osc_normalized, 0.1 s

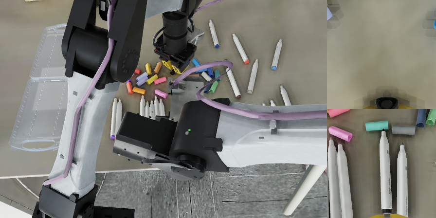R 201 113 113, 75 2 -67, 2 -100 0, 3. L 419 144 12, 1 0 -100, -52 -85 0, 10. Camera -79 110 606, 52 8 -85, 8 -100 -4

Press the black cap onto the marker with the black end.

[0.147, 0.001, -0.074, 0.000, 0.000, 0.000, 0.95, -0.006, -0.001, 0.040, -0.003, 0.017, 0.000, 1.00]
